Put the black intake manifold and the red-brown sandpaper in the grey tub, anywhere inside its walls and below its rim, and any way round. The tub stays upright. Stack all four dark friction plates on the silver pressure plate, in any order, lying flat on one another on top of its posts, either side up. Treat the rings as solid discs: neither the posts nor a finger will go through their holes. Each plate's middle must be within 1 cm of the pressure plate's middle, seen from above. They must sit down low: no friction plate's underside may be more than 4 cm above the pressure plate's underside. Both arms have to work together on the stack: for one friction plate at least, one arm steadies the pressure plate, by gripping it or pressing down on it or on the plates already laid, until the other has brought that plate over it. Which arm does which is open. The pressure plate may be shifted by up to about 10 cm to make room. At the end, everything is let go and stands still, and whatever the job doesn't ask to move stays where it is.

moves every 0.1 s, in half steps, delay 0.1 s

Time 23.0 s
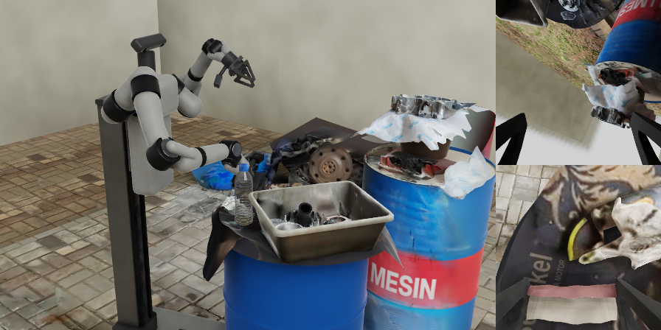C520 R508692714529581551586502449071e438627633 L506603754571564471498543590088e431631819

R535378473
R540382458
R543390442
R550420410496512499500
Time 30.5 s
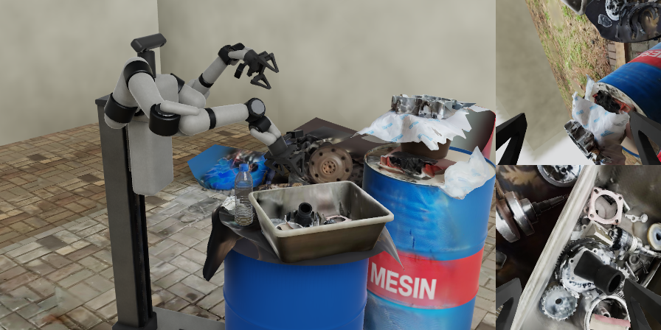C520 R537660665545588513565477428087e441603628 L528600758566554448468583545088e439636817

L585508529445476520500e529520487
L587516530446472522500e533520486
L588528526449472525500e534520483
L588538519452472526500e537520480
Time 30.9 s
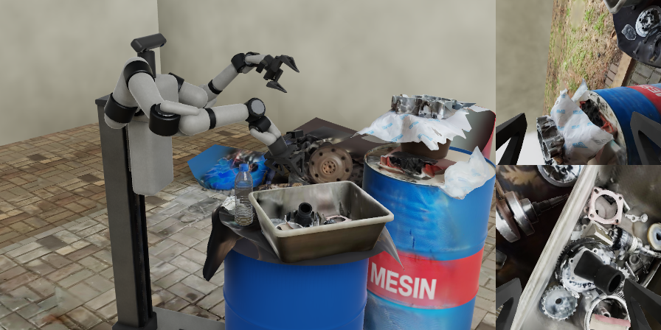C520 R537660665545588513565477428087e441603628 L546605763568544441448585503088e445640814

L586550514453470528500e539518479
L580562505458470530500e539518478
L573574495463472533500e540516475
L564580483467472533500e541514472
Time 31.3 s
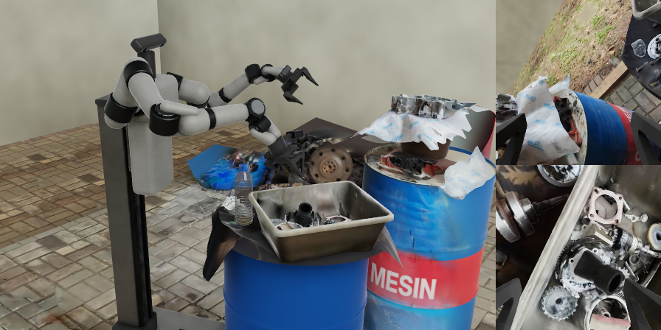C520 R537660665545588513565477428087e441603628 L563620763570542442432566467088e453644809

L554588472474474535500e540512471
L543594459481476535500e542510470
L529592451487478534500e540508469
L514590444493480534500e539504467
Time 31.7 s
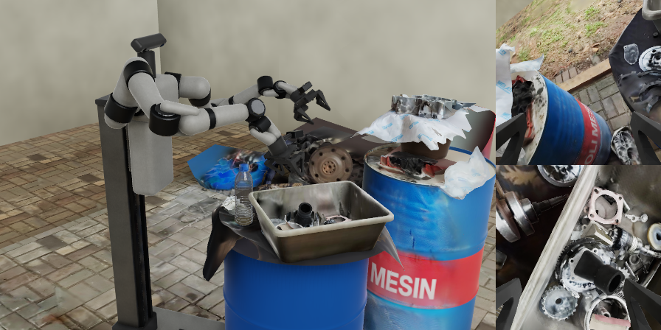C520 R537660665545588513565477428087e441603628 L572641755566553447426539446088e461646803

L502586440497482533500e537502467
L491580439503484531500e535500468
L481576441508488529500e533498469
L473566444511490526500e532496470
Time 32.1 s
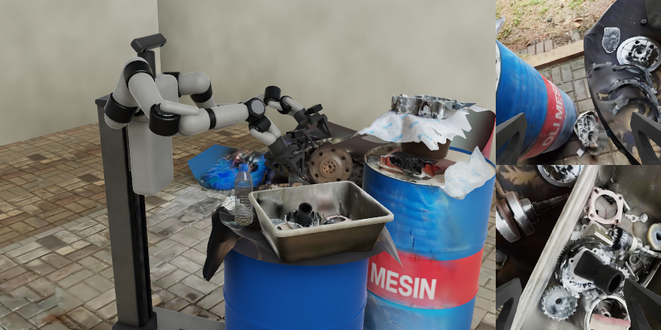C520 R537660665545588513565477428087e441603628 L569661742556569455425522438088e468646797

L469558450514492522500e530496470
L465550455516494520500e526496472
L463540462517496517500e523494475
L466534470516496514500e521494475
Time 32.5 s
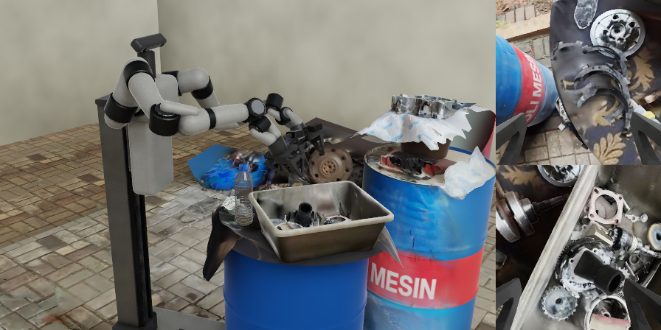C520 R537660665545588513565477428087e441603628 L561673732545582466424516437088e473646791

L470526475517496511500e518494479
L472522482514498510500e515494482
L477514483511500507500e512494485
L485508495510498503500e507496491
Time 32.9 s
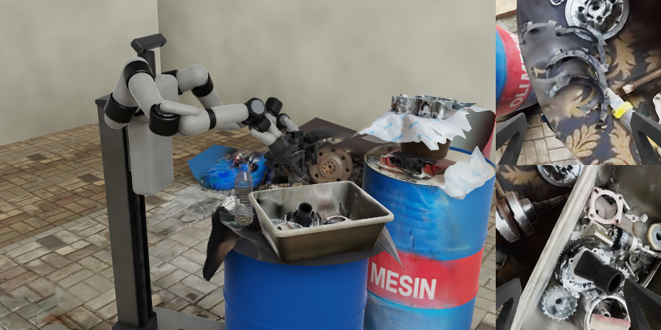C520 R537660665545588513565477428087e441603628 L555678728540588475424517437088e476645788

L490506495505500502500e506498494
L497502497e503498497
hold
hold
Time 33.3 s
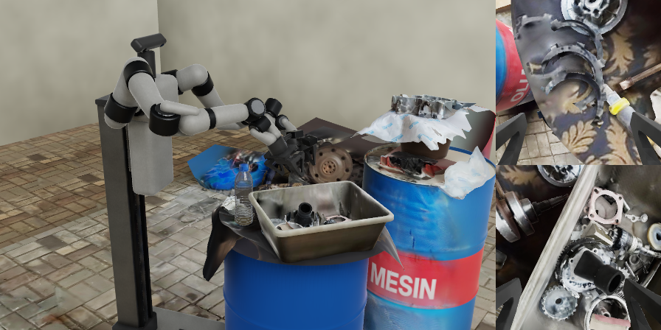C520 R537660665545588513565477428087e441603628 L554678728539589477424518438088e477644787

hold
hold
hold
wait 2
L506514481501500502460
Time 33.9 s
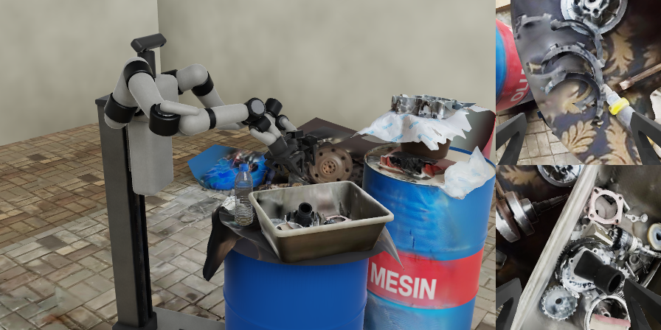C520 R537660665545588513565477428087e441603628 L554679728539589477424517438088e477644786

L514528461501500504460
L520542438499502504460
L529544426499502504460
L531544421499502504462
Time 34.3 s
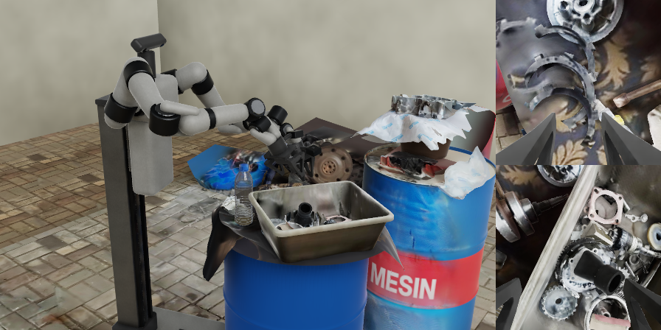C520 R537660665545588513565477428087e441603628 L557688718534592479423514437022e480645777

L530540419498502505478
L522538443
L512538464
L507538483e501500485
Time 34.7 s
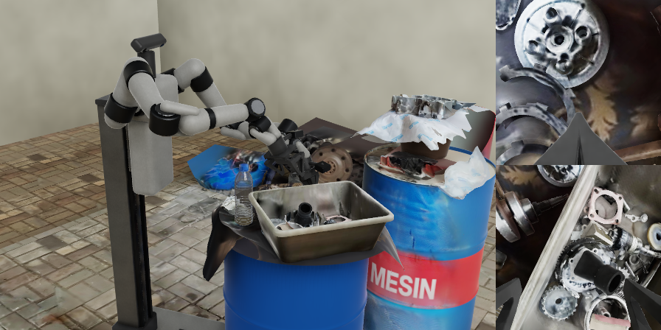C520 R537660665545588513565477428087e441603628 L562696706532592478422512438000e484645765

L502546499e500502494
L497532499
L503518501
L504512501
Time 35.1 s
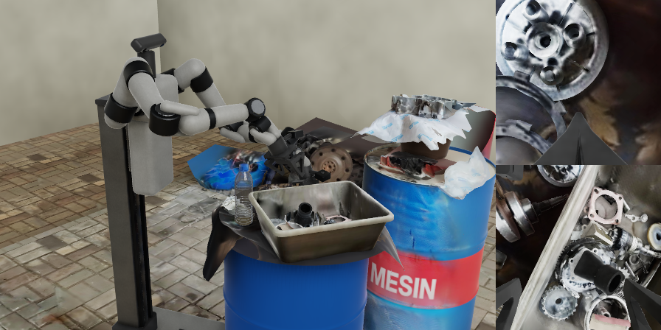C520 R537660665545588513565477428087e441603628 L562703706532592478422512438000e483645764

L503512501
L503508501
L503506501
L501506502
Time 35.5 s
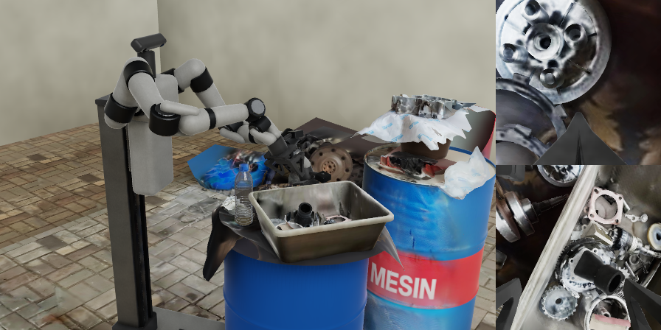C520 R537660665545588513565477428087e441603628 L562704705532592478422512438000e483645764

L501506502
L501506502
L501506504
L501506504
L501506502
L501506502
L501506502
L501506504
L501506502
L499506503
L499506503
L499500504
L499494504
L507494514
L513498525
L519498534
L522498539
L524498542
L525498546
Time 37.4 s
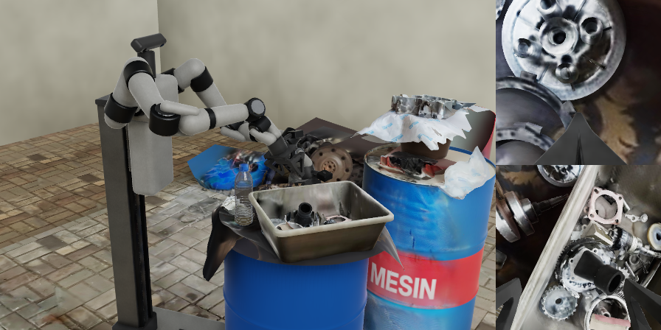C520 R537660665545588513565477428087e441603628 L565704710532592477422512439000e484644766

L524496542
L523498541
L523498541
L521498541
